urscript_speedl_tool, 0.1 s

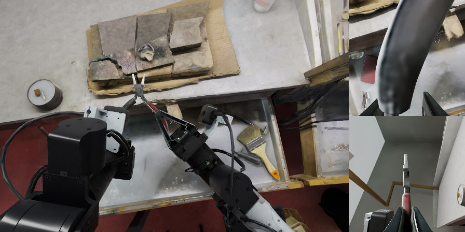R -26 399 70, -68 -20 70, -16 98 12, 9. L -125 441 19, 2 90 43, 99 4 -13, 34. Camera 804, 0 98 18, 100 0 0

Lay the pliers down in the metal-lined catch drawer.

speedl(in_tool([0.023, -0.063, 0.004, 0.13, 0.04, 0.03]), a=5) # right
rq_move(255) # right
speedl(in_tool([-0.001, -0.010, -0.002, 0.02, -0.02, -0.02]), a=5) # left
rq_move(168) # left
